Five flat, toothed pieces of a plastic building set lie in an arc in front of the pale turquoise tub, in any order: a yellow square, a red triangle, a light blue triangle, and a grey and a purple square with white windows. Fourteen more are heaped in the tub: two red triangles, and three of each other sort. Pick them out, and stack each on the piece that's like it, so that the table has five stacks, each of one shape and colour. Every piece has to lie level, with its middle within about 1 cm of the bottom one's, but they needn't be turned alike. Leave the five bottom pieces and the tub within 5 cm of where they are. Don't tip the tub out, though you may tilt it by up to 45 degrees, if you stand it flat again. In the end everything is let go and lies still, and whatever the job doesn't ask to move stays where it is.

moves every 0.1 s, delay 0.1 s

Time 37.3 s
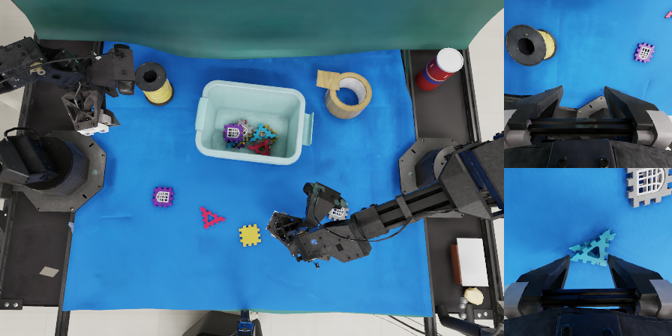C578 R532702255509599512589497454053 L432662318520598504514501401060

R500498501500500500507
R500498501
R501489502499498500500
R503480505499495500500
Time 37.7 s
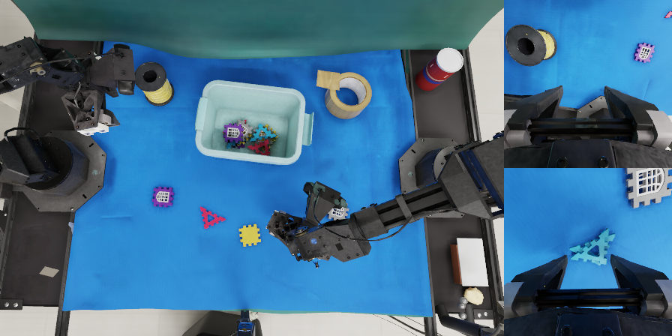C578 R532702255509599512589497454060 L432662318520598504514501401060

R514468519498485501500 L510499500500501501500
R524459531497475502500 L521497500
R530459540496467502500 L544496501500503504500
R531463543496464503500 L560495502500505505500
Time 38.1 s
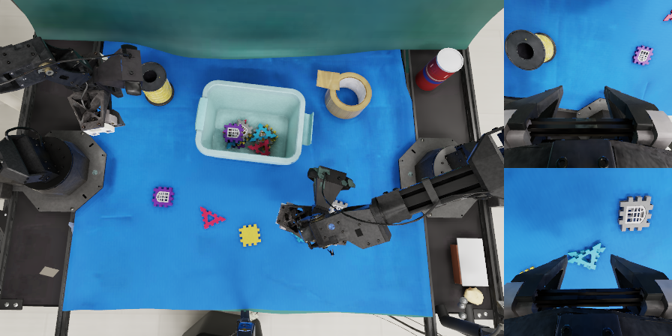C578 R538692262507599512597496475060 L437662317518598503514500401060

R531468541497462503500 L569499501500506507500
R529472540498462503500 L570502501499507508500
R529475538499461503500 L570506501499507509500
R529476537499461504500 L568510501499507509500
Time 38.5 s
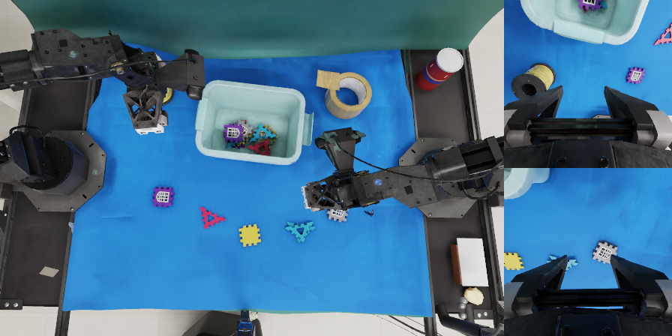C578 R549681277500599510597498524060 L460663318509600501506500400060

R528477537500461504500 L565517500499507509500
R528478537501462504500 L563523500498507508500
R530478538502462504500 L554535501498506507500
R531478539503462504500 L546543501498506507500
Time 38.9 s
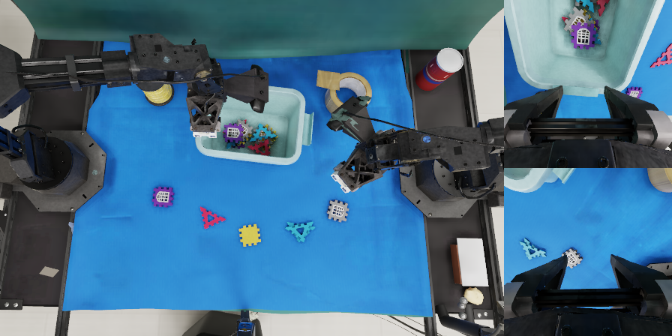C578 R560673291490599509573501568060 L482672318496600498498498400060

R533478542503464503500 L530542501499505505500
R535477545503465503500 L519537500499505503500
R530480540503473503500 L510523500500503500500
R525483533502481503500 L506513500
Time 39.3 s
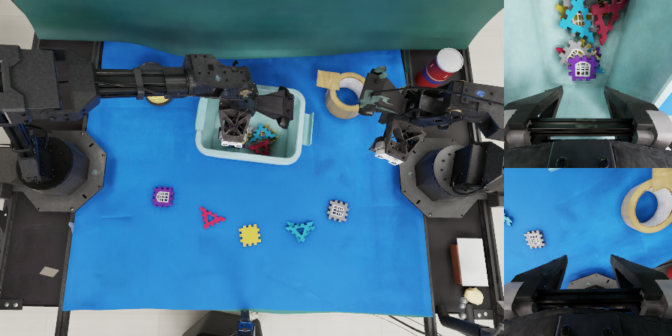C578 R572664307482598508534498594060 L491688317488599496494495400060

R515489520500489502500 L504502500
R508492514499494501500 L502496500
R501494507500496501500 L501494500
R496495504 L500494499
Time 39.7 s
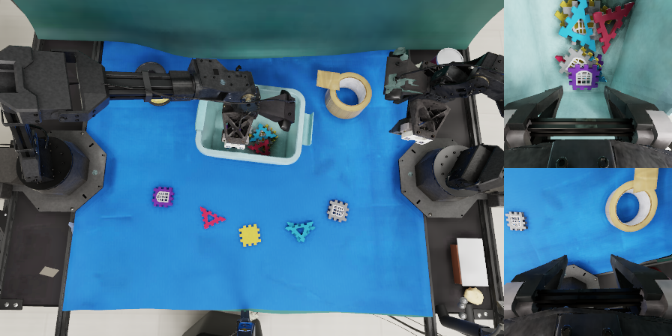C578 R580662315481598507521497598060 L493692318488599496494495400060

R494496501 L501493499
R494496501 L501493499
R493496502 L500493499
R493496502 L500493500
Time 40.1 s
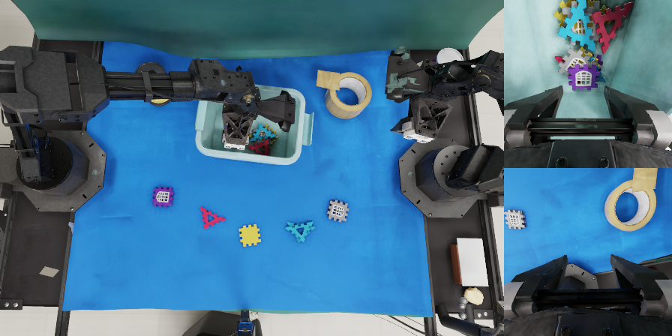C578 R580661315480598507520497598060 L493692318488599496493495400060

R494497501 L500493500
R496498501 L499496500
R498499500 L500498500
hold
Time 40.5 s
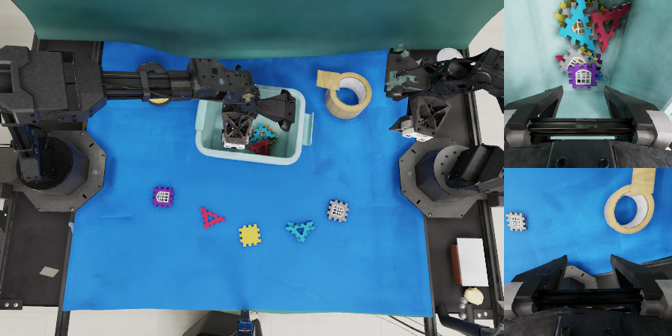C578 R579660315479598507519497598060 L493690318489599496493496400060

hold
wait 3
L499504501500501501500
L500507503
L500511502
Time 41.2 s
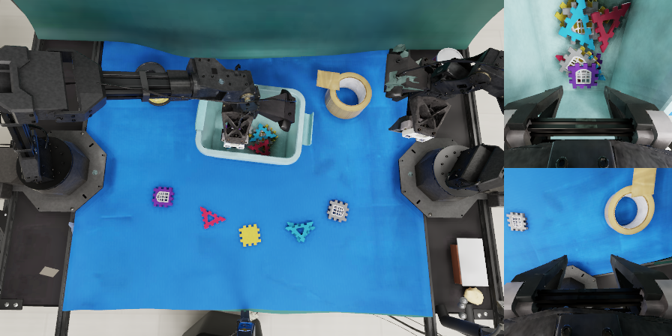C578 R579660315479598507519497598060 L493690318489599497492496400060

L499516502
L499516502
L498515502
L498511501
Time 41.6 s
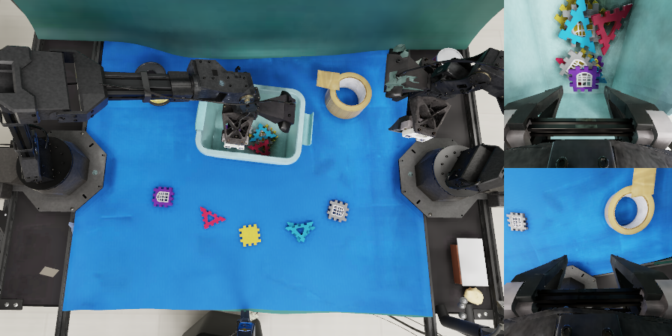C578 R579660315479598507519497598060 L493692318490599497492496400060

L498510501
L499509501
L498508501
L499508501
L498508501
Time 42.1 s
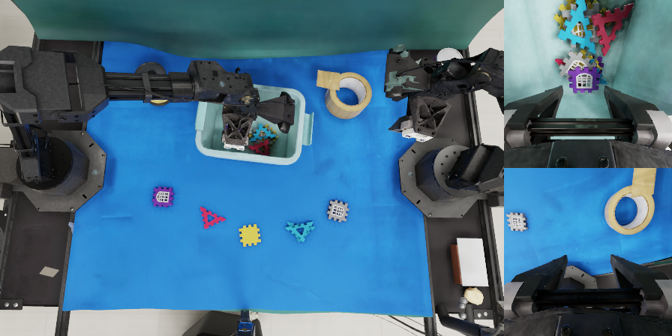C578 R579660315479598507519497598060 L493693318490599497492496400060

L499506501
L499503501
hold
hold
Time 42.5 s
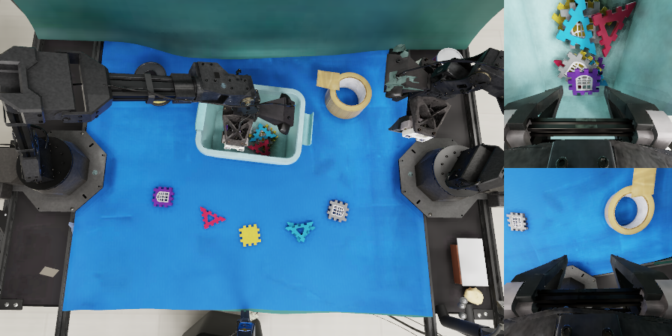C578 R579660315479598507519497598060 L493695318489599497491496400060

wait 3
L500504501
L499509502
L500509501
L500507502
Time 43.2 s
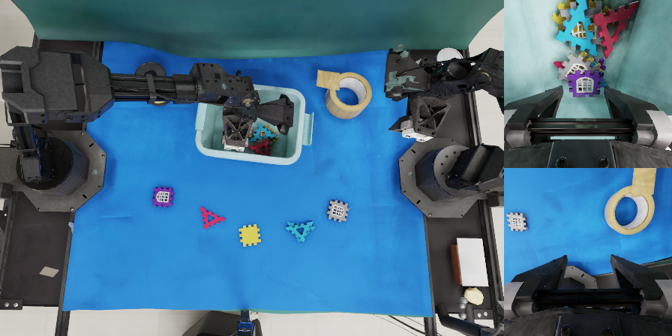C578 R579660315479598507519497598060 L493696318489599497492496400060

L501503500
hold
hold
hold
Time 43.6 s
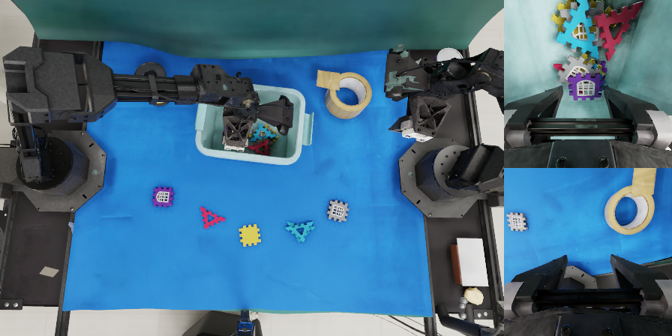C578 R579660315479598507519497598060 L493698318488599497492496400060

hold
L501499500500501499494
L500500500500501500494
L500499500500500500488
L500498500500500500488
L500498500500500500488
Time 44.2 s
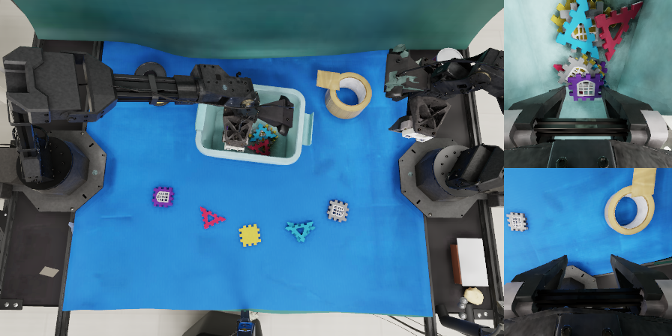C578 R579660315479598507519497598060 L493698318489599497491496401049

L500499500500500500488
L500499500500500500488
L500500501500500500494
L501499500500500499494
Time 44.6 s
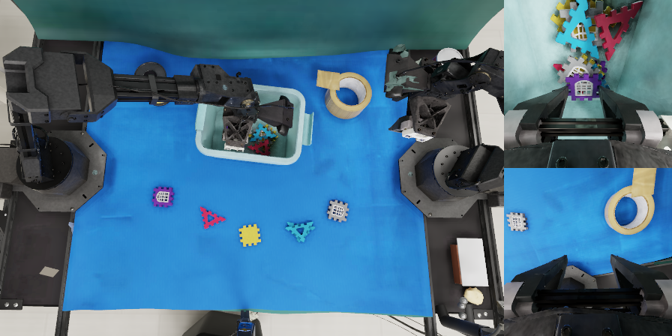C578 R579660315479598507519497598060 L493698318488599497491496401044

L501499500500500499494
L500499501500500500504
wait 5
L500489500
L500478500
L501454500
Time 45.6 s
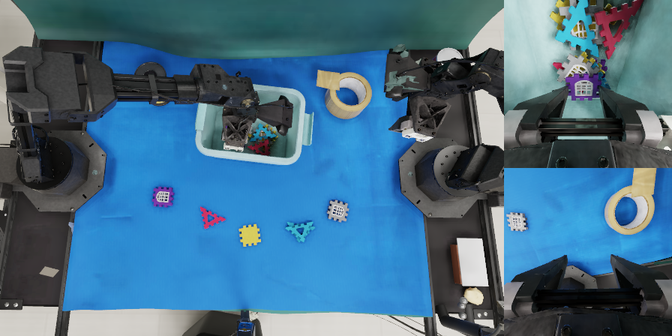C578 R579660315479598507519497598060 L492697318487599496491495401044

L503435499
L494429491
L485432481
L473449468
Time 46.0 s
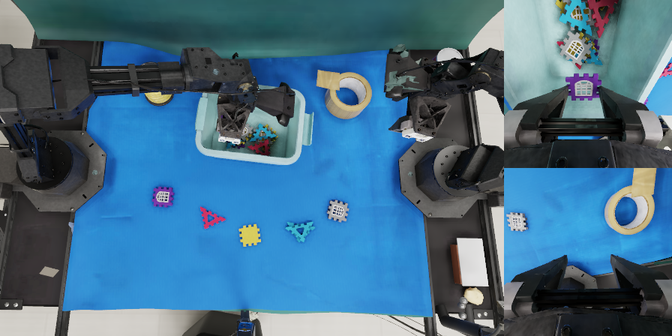C578 R579660315479598507519497598060 L489678317487599496491495401044

L463465456
L455487448
L452501447
L452515450
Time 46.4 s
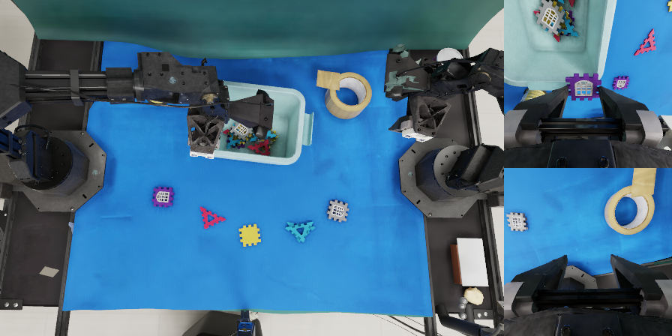C578 R579660315479598507519497598060 L477667304489599497491496400044

L453523452500501501500
L455533455
L457539457
L462548461
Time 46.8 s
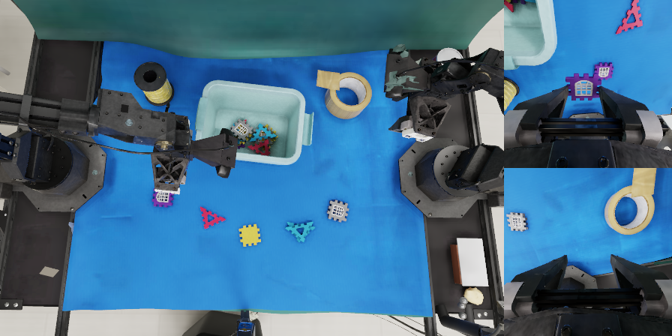C578 R579660315479598507519497598060 L460674288489599497491496401044

L466554466
L475552476
L482549485
L490540492
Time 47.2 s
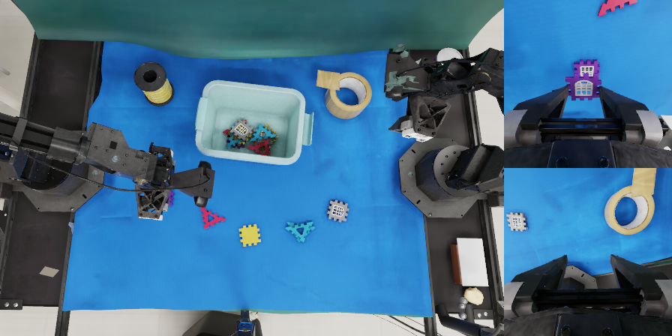C578 R579660315479598507519497598060 L451690278490599497490496401044

L493533496501499503500
L495523497501499503500
L494517498
L494511498
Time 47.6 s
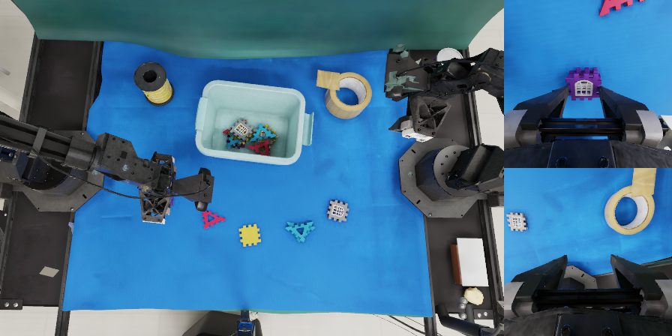C578 R579660315479598507519497598060 L450698277490599497491496401044

L494508498
L494507499
L494507498
L494507499
L494507498
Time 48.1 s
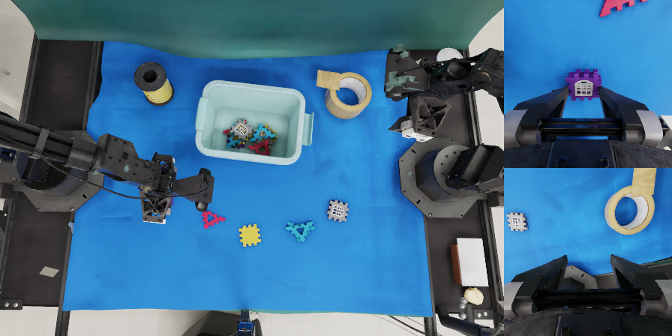C578 R579660315479598507519497598060 L450699277489599497491496401044

L496505499
L498503499
hold
hold
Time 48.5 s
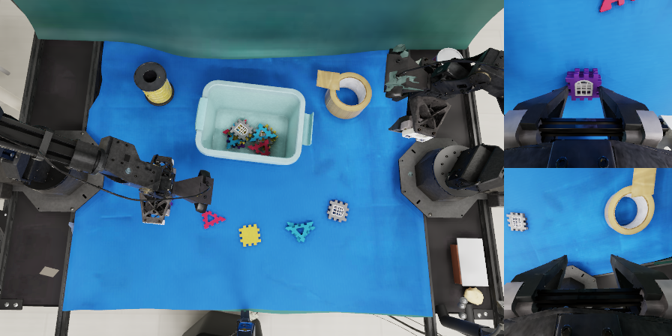C578 R579660315479598507519497598060 L448701277487599497491496400044

hold
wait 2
R489501501500498500500 L500499500500500500517
R477501501500496500500 L500499500500500500517
R454503502501489499500 L500499500500500500512
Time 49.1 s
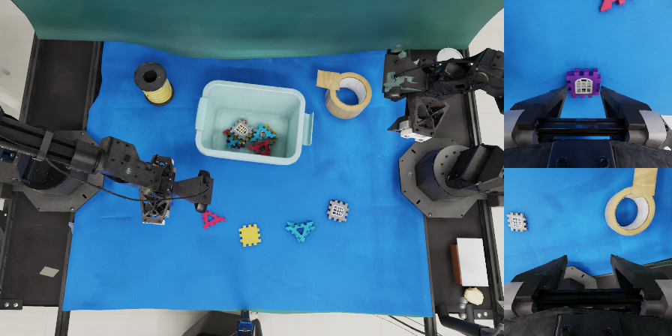C578 R577661315479598507517497598060 L448701277487599498491496400054

R438503503501484499500 L501498500
R428505503501479499500 L500489502
R426506504502477500500 L500480503500500498500
R426508503502475500500 L495465517501497495500
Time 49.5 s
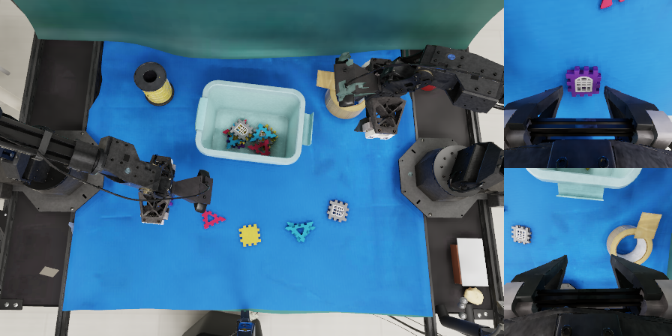C578 R557663316481598503497496600060 L447700277486599498491496400060

R427508503501473501500 L491454530502495491500
R427511502501472501500 L485452543503492489500
R428512503501472501500 L482455548503491488500
R429515502501472501500 L480459550503491488500
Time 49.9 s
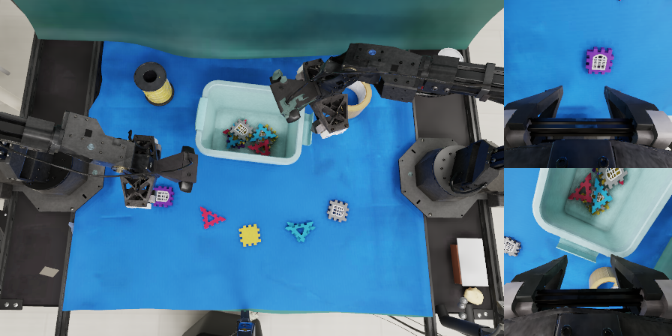C578 R531669317483598498464495593060 L444685287497600499497499400060

R430516501500473502500 L480461551503491488500
R434523501500476503500 L479462552502491488500
R438529501500478503500 L478463552502491489500
R453530501500483503500 L481469545501492492500
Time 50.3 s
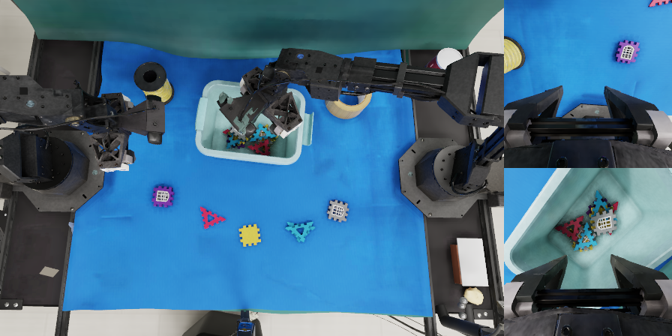C578 R508679318485599493435495576060 L438671304512599502507501400060

R467528500500487503500 L486473537501494493500
R482518500500493503500 L494478526501497495500
R490509500500496503500 L498483519501498496500
R494498499500498503500 L501489511
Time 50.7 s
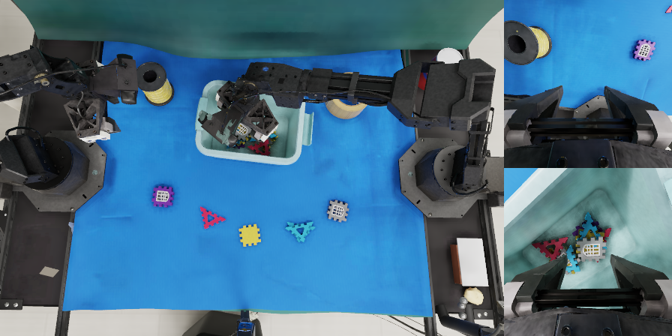C578 R498692319486599490425496566060 L432664315518598503513501401060

R495492499500499503500 L503492507
R495488499500500503500 L504493505
R496488500 L504494504
R496488500501500503500 L504494505
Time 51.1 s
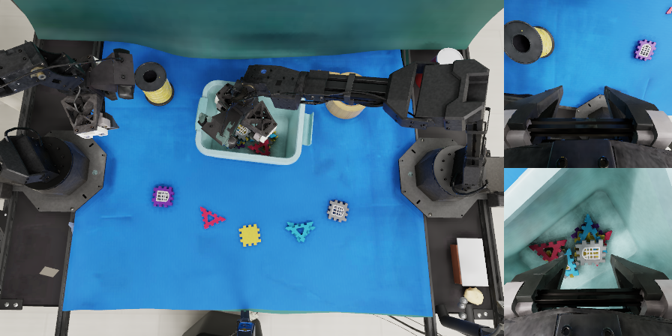C578 R498694318486599490424496565060 L431663316519598503514501401060

R497488500 L504495505
R497488500 L503496504
R497489500 L502498502
R498491500
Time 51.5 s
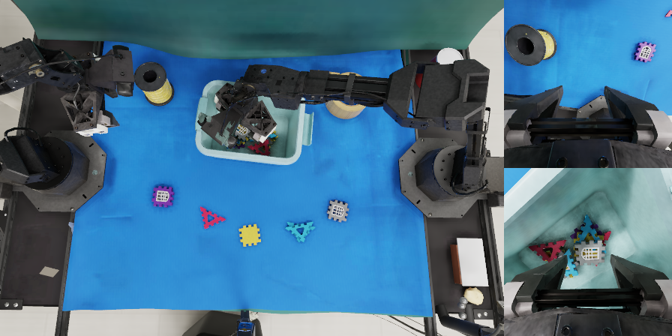C578 R498693318485598490424495565060 L432662317520598504513501401060

R499493500
R499496500
R499498501
hold
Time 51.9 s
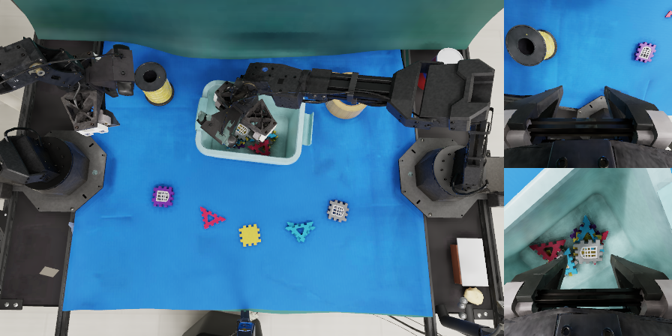C578 R497691318484598490424494565060 L432662317520598504513501401060

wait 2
R499506498
R497510497499499499500
R498517497
R499525498
R500526498
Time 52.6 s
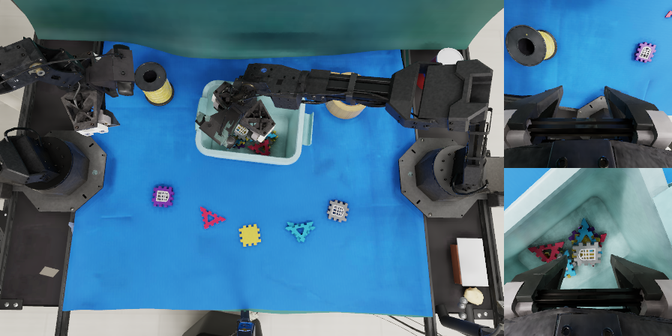C578 R496692318483598491424493565060 L432662317520598504513501401060

R502525499
R503520499
R504518498
R505516498499500497500
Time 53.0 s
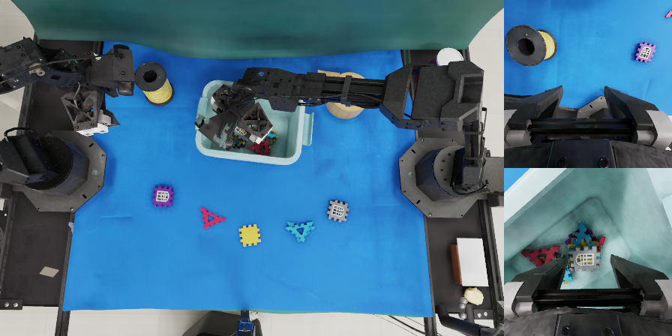C578 R495695318482598491424492564060 L432662317520598504513501401060

R505514498
R505514498499500497500
R505513498
R506514497499500497500
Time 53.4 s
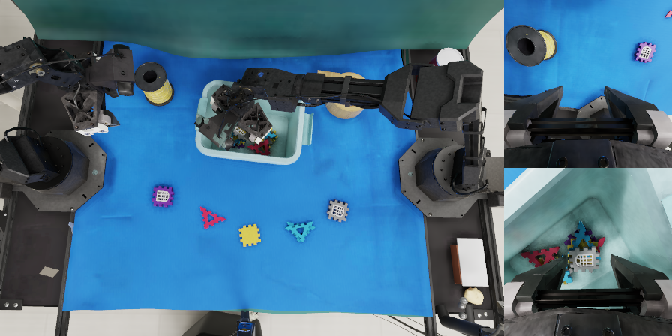C578 R495696318482598491424492565060 L432662317520598504513501401060

R505511498
R504507498
R502504499
R501502500
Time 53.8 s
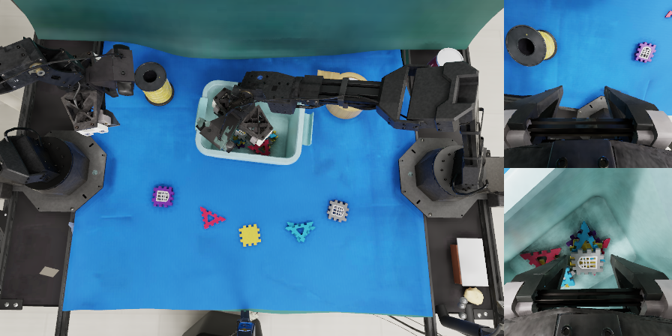C578 R496698318484598490424494564060 L432662317520598504513501401060

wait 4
R500501500
R500502500
hold
hold
hold
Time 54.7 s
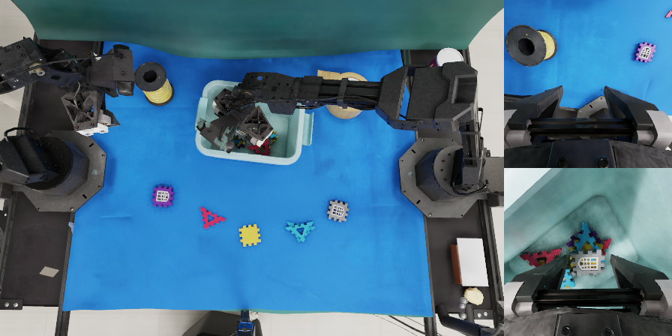C578 R496699318484598490424494565060 L432662317520598504513501401060

hold
R500501500500500500494
R500500500500500500494
R500500500500500500488
R500500500500500500488
R500500499500500500488
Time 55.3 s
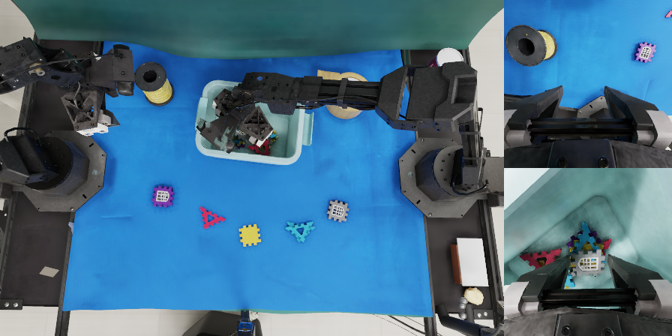C578 R496699318484598490424494565049 L432662317520598504513501401060

R500500500499500500488
R500500500500500500488
R500500501500500500494
R500499501500500500494
